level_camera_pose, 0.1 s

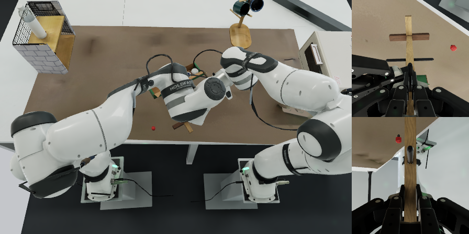R 49 889 447, -80 41 -44, 48 -1 -88, 19. L 58 847 415, -16 95 29, -88 0 -47, 7. Camera 1079, 0 92 40, 100 0 0
R512722362420541456548499412019 L515712354484595529412500453007

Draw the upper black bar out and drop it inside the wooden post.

R512723364421542456548499412000 L520711344485595527412500452000
